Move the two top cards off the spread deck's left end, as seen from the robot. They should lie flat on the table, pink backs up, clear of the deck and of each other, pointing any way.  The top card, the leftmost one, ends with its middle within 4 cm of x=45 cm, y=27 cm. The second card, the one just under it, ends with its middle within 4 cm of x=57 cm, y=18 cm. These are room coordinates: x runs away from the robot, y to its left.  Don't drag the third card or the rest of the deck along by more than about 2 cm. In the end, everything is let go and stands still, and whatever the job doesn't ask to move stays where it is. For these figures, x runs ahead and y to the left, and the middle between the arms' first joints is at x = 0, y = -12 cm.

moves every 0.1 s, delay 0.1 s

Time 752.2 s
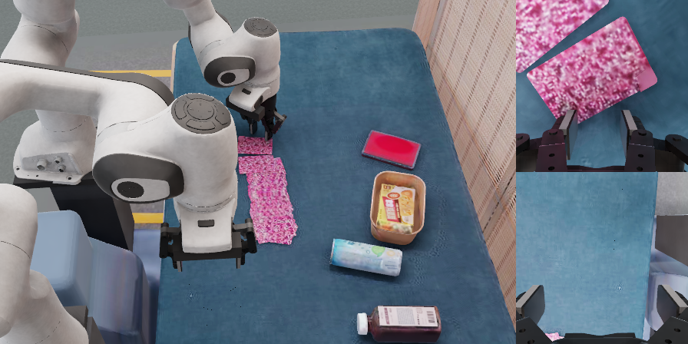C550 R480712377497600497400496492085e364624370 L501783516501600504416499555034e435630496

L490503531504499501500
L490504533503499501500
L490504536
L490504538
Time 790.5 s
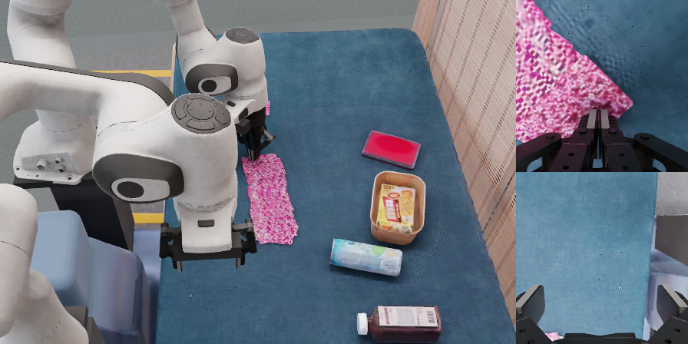C550 R480712377497600497400496492085e364624370 L497783495506599487421513560001e430628506

L459504495499500505499
L459504495499500505499
L462504496499501505499
L465504497499501505499
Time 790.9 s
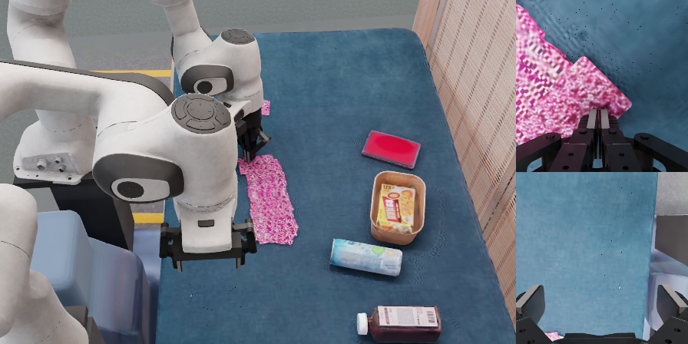C550 R480712377497600497400496492085e364624370 L494783494506599487420512559001e430628505

L468504498499501505499
L469504498499501505499
L469504498499501505499
L469504498499501505499
L470504498499501505499
L470504498499501505499
L470504498499501505499
L482502500499501505499
L494501501499501505499
L496492501499501505499
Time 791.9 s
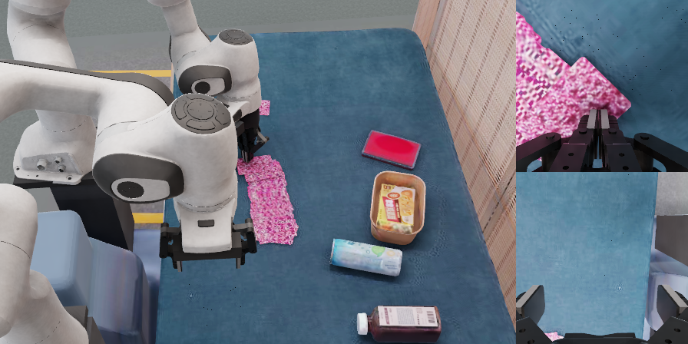C550 R480712377497600497400496492085e364624370 L493783494505599487420512559001e429627505

L498483501499501504499
L497483500500504503540
L495483500501507502540
L492483499502512501540
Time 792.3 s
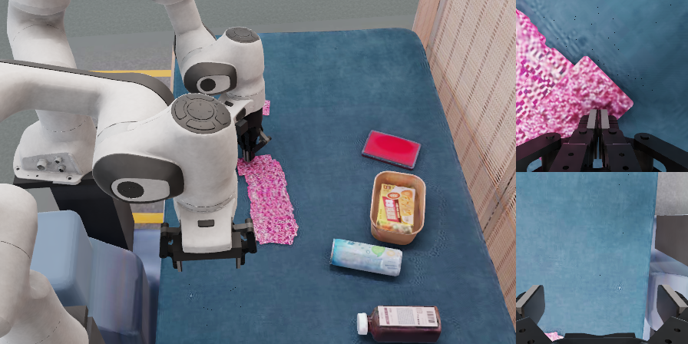C550 R480712377497600497400496492085e364624370 L494781494502599486421510560015e429627505

L490484498502516501540
L488485496503520501540
L487486495504523501532
L486487495504525501519
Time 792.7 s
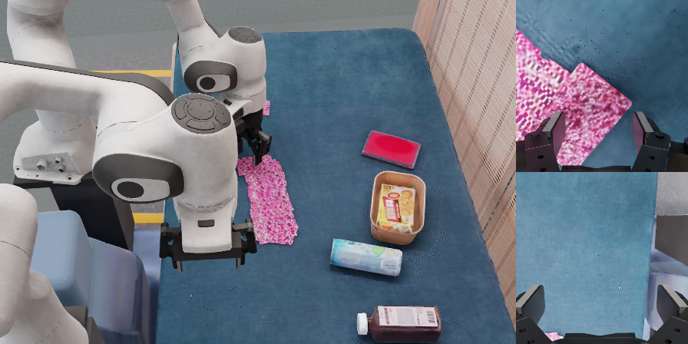C550 R480712377497600497400496492085e364624370 L493780492500599488431509572065e428626504

L485488495504526501507
L485490496504526501500
L484492497505526500500
L484493498505525500500
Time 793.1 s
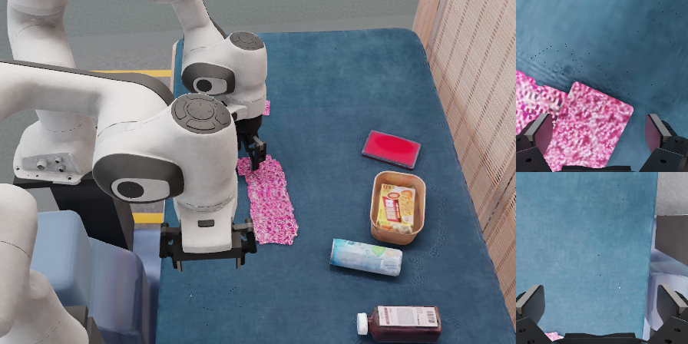C550 R480712377497600497400496492085e364624370 L492780490497600491451506587072e427626503

L484495498505524501500
L485494501504519501500
L486495503504517501500
L487496504504518501500
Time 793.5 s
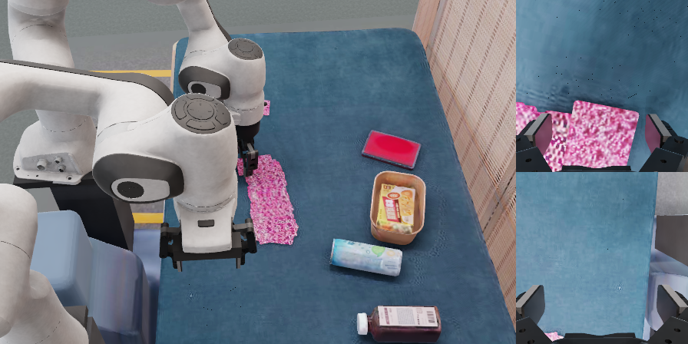C550 R480712377497600497400496492085e364624370 L490781487496600495469504595072e428626502

L488496504504516501500
L488497504503515501500
L489496504503510501500
L490496505502507501500
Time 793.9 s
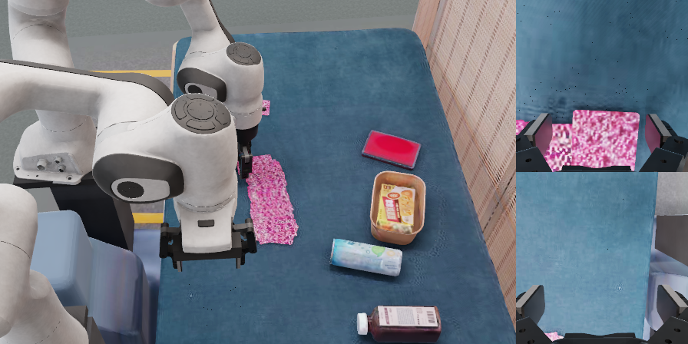C550 R480712377497600497400496492085e364624370 L489782487496600498482501598072e428626502

L491495505502505501500
L492495505501504501500
L492495506501503501500
L492495506501503501500
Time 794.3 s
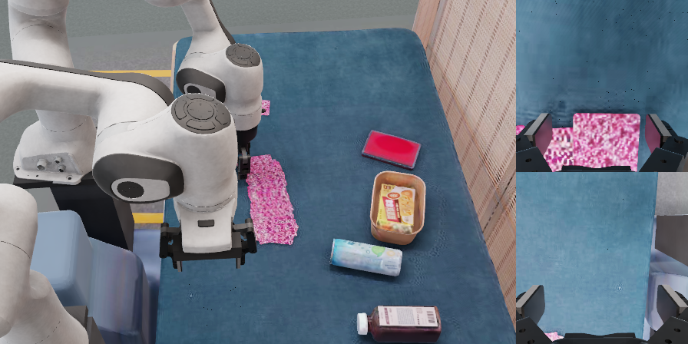C550 R480712377497600497400496492085e364624370 L489782487496600498483501599072e428626502

L492495506
L492495506
L492495506
L492495506
L493495505
L494494505
